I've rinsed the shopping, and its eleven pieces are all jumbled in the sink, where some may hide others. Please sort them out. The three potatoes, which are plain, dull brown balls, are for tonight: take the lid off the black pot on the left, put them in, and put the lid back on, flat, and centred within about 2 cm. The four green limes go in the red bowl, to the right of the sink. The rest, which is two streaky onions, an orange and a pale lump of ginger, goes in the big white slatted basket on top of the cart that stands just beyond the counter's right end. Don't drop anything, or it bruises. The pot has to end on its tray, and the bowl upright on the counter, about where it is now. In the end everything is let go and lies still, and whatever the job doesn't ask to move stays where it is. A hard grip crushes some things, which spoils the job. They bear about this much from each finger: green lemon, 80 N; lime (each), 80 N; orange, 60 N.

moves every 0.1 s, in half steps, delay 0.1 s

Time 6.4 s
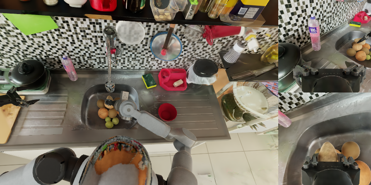C560 R474750374458576550590542512054e587714298 L378709363555557562574503432102e368680234

R506458496
R508442498e517466521
R520428499502504502490e525456523
R536424498504508498490
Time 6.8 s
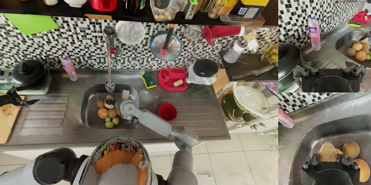C560 R475742372458576549590542511054e588711299 L378709363555557562574503432102e368680234

R564430501506518494490
R589432511508526494490
R613454516508534492490e556456495
R627468519510540491490e562452491
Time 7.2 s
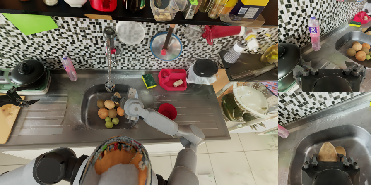C560 R490731373470577556593538498054e595705300 L378709363555557562574503432102e368680234

R637484517507540488490
R637494511505540488490
R635492513505538488490
R635494511505536488490e574390492
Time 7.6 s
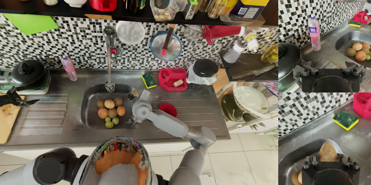C560 R518728376494576565591532472054e606697297 L378709363555557562574503432102e368680234

R643490513507534486490
R643490511505532486490
R641490507503532488490e551408473
R643486507503530488490e546412468
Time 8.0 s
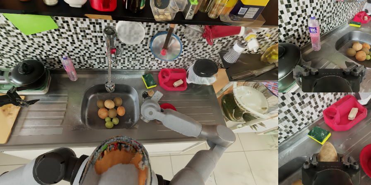C560 R546726378516573566583526451054e619678293 L378709363555557562574503432102e368680234

R644480505503528486490
R644482501503528486490
R642480497501526488490
R642478495501524488490
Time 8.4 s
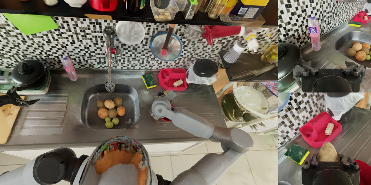C560 R574723379535570562574520436054e627666285 L378709363555557562574503432102e368680234

R644474493501522486490
R642476491499520486490
R642474489497520488490
R642472489497520488490e523472443
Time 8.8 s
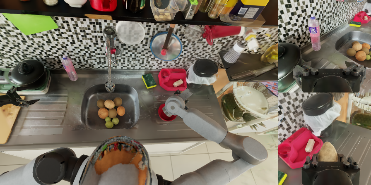C560 R602718377550566556566513426054e633661274 L378709363555557562574503432102e368680234

R641470487499518488490e521474443
R641470487499516488490
R641472485497514488490
R641472485497514488490
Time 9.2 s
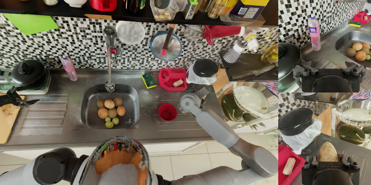C560 R630712374561563549558507419054e637657263 L378709363555557562574503432102e368680234

R641472487499514490490
R641474487499512490490
R645474486497510490490
R646476488498510492490
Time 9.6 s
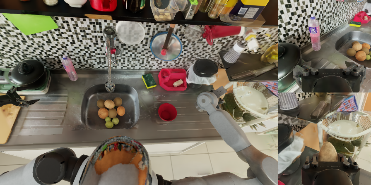C560 R657707373568559543552502415054e639657254 L378709363555557562574503432102e368680234

R646478492500508492490
R646478492500506492490e503518480
R646482494500506492490e501522488
R644480501504506494490
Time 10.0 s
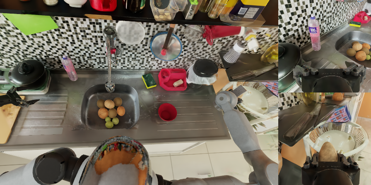C560 R685703372573555540550498413054e640657250 L378709363555557562574503432102e368680234

R643482509504504494490
R641484513504502494490
R635492519504500494490
R631500519504500494490e490520549
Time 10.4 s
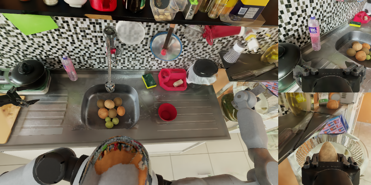C560 R713699376575551542550498413054e639659253 L378709363555557562574503432102e368680234

R617518520502500494490e487528559
R603528525504500498490
R576546528
R553562527502502498490
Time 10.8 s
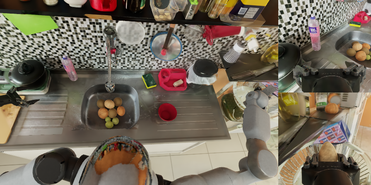C560 R734703382576547545552499415054e637663264 L378709363555557562574503432102e368680234

R523572525
R507574516
R503562516
R503556516
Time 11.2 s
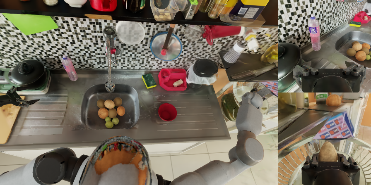C560 R738716387576546546552499415054e632668276 L378709363555557562574503432102e368680234

R503546512
R504540508
R504528506
R502520504
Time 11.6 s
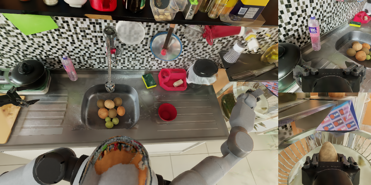C560 R737725390576547546552499415054e628672283 L378709363555557562574503432102e368680234

R504510500
R502504500
hold
hold
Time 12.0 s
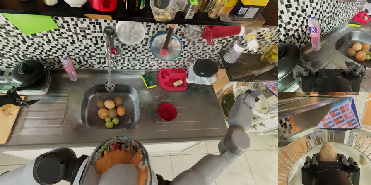C560 R738727391576547545552499414054e626674285 L378709363555557562574503432102e368680234

hold
R500502500498500498514
R500502498500500498513
R500500498500500500511
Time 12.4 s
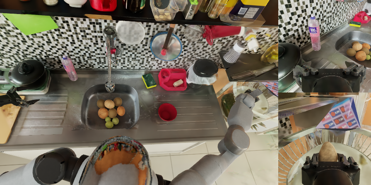C560 R738727391576546545552499414058e626674286 L378709363555557562574503432102e368680234

R502500498
R504498498
hold
R498498504
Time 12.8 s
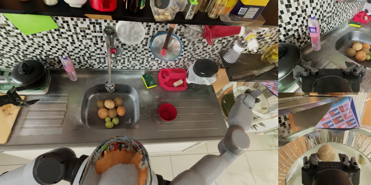C560 R738727390576546545551498414066e626674285 L378709363555557562574503432102e368680234

R492492498
R486484495
R479470489
R475458487
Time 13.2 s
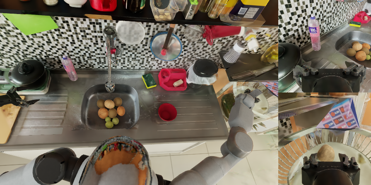C560 R736725389577547544551497414066e629672281 L378709363555557562574503432102e368680234

R463444486
R453434484
R436432471500500502500
R422434458
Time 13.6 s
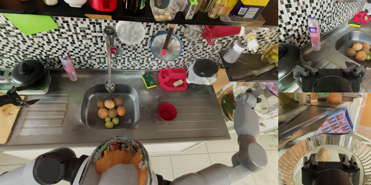C560 R729716384577547543550497413066e635668267 L378709363555557562574503432102e368680234

R400444455496500506500e522496417
R387454450494502508500e514502429
R370468469494500508500
R363482477492498508500
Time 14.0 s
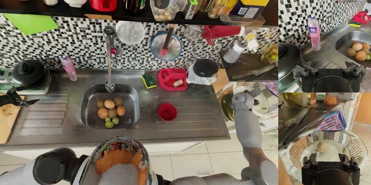C560 R710707372577552538547494412066e639666253 L378709363555557562574503432102e368680234

R359494493492494508500
R360498503494492508500
R364506513497492510500e495522516
R363508521497490512500e493526526
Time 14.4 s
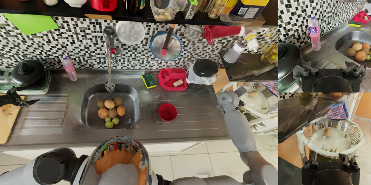C560 R683708369573559535549491413066e640666251 L378709363555557562574503432102e368680234

R359516523497486514500
R363516523497486512500
R365516523499486512500
R363516525499484514500
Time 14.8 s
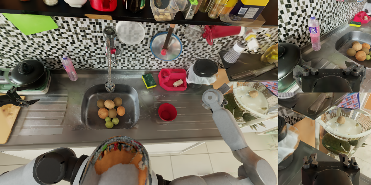C560 R655712372564567538557492418066e638669257 L378709363555557562574503432102e368680234

R365516521499482514500
R365514521499482514500
R365516519497482512500e490464547
R367518517497482512500e487468549
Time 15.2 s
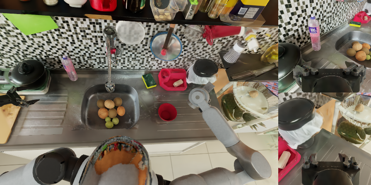C560 R628716376551574544567498425066e636669264 L378709363555557562574503432102e368680234

R367518515497482512500
R364520513497482514500
R362522511497482516500
R364524509497482516500
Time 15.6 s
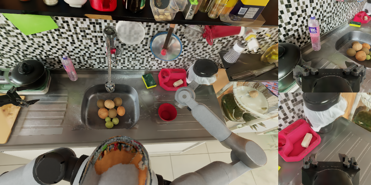C560 R600720379538580547575503434066e633666274 L378709363555557562574503432102e368680234

R364522509499480516500e475494549
R362520509499480516500e473490551
R368522503497480514500
R366526499497480516500
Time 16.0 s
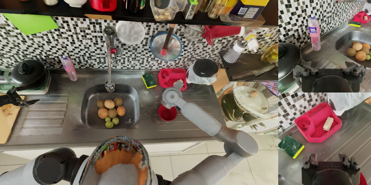C560 R573725380522584550583510445066e628666284 L378709363555557562574503432102e368680234

R365530493495482518500
R365532491495482518500e464506548
R365530493497480518500e462506546
R371532489497480516500
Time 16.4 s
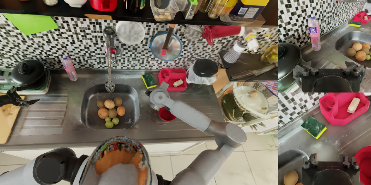C560 R545731378504587549588520457066e620669294 L378709363555557562574503432102e368680234

R371536485495482516500
R371540481495482518500
R371538479495482518500
R371538477495482518500
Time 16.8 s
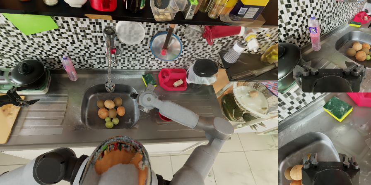C560 R518738375487588546590530469066e612674302 L378709363555557562574503432102e368680234

R373536479495482518500
R379536478495482516500
R399530479495486514500e451556517
R415526480497488512500e456556508
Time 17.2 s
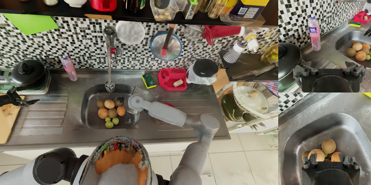C560 R493744370470586541589540480066e602682308 L378709363555557562574503432102e368680234

R437512489497492510500
R454502496498496508500
R476496505
R490496505
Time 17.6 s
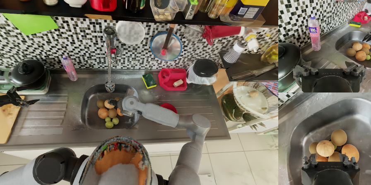C560 R481748367464586537588544484066e596688309 L378709363555557562574503432102e368680234

R498494506
R498494506
R498494506
R498494506
R498494506
R498496504
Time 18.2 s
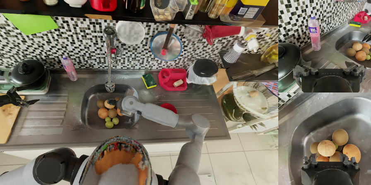C560 R481748367463585537588545483066e596689309 L378709363555557562574503432102e368680234

hold
hold
hold
R494510504500500500521
R490518509500500500521
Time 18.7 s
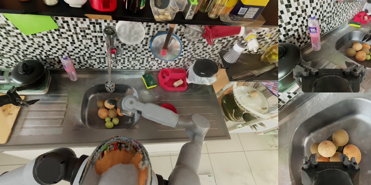C560 R481748368463585537588545483069e595689310 L378709363555557562574503432102e368680234

R485538513500500500515
R481554515500498500505
R483564511
R485560513
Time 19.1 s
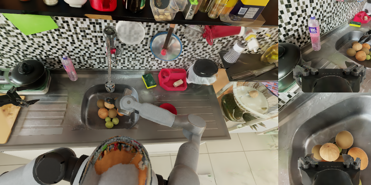C560 R477753372462584538587547484087e592692310 L378709363555557562574503432102e368680234

R487552511
R488546507e476524499
R492536504e480520499
R492526502
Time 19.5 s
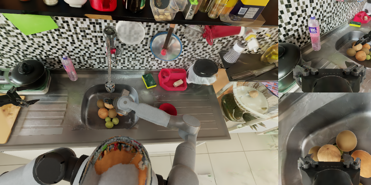C560 R474762375462584538587546484087e587695311 L378709363555557562574503432102e368680234

R496512502
R500508496
R502506496
R502506496
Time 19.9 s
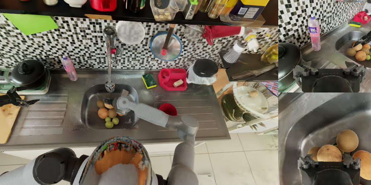C560 R473763376462584538587546484087e586697311 L378709363555557562574503432102e368680234

R502506496
R502506496
R502506496
R502506496
R502504498
hold
R500500500500500498460
R500500500500500498460
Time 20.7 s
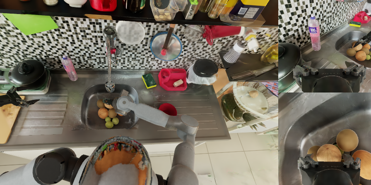C560 R473764375462585537587546484082e586697311 L378709363555557562574503432102e368680234

R500500500500500500460
R500498500500500500460
R500498500500500500460
R500500500500500500460
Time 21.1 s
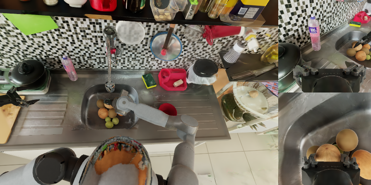C560 R473764375463585537588546484070e586697311 L378709363555557562574503432102e368680234

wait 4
R502490500
R502480498
R504460496
R502444498
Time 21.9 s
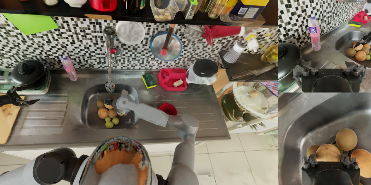C560 R474763374463586537588545484070e587695311 L378709363555557562574503432102e368680234

R514426503
R528418505502504502490
R561420509502508498490
R579422512502510498490e551476481
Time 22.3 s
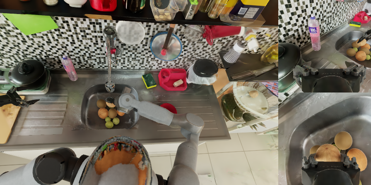C560 R479751373465586536588543482070e591691311 L378709363555557562574503432102e368680234

R605432519504512496490e563478471
R615442520504514494490
R625450522502516492490
R625452522502516492490
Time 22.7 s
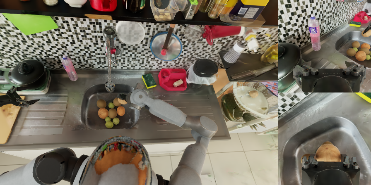C560 R501741375473588539589538474070e604685305 L378709363555557562574503432102e368680234

R631454521504516492490
R631456519504516492490
R633458517503516490490
R631458517503516490490
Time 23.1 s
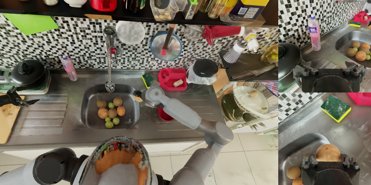C560 R528735378484590542588532465070e616679296 L378709363555557562574503432102e368680234

R631458515501516490490
R633456515501518490490
R633456513504518492490
R635458511504516492490
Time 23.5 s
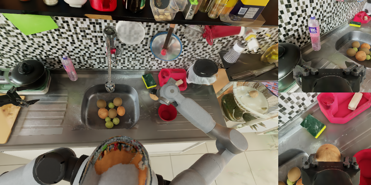C560 R554729379496591542586525455070e625673286 L378709363555557562574503432102e368680234

R637462507501516490490
R636462505501518490490
R634464499502518492490
R636464497502516492490
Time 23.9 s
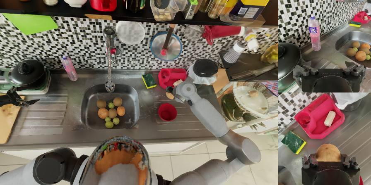C560 R582723379508591542582518446070e632669276 L378709363555557562574503432102e368680234

R638464493502516492490
R638464491502518494490
R638464489502516494490
R638464487502516494490
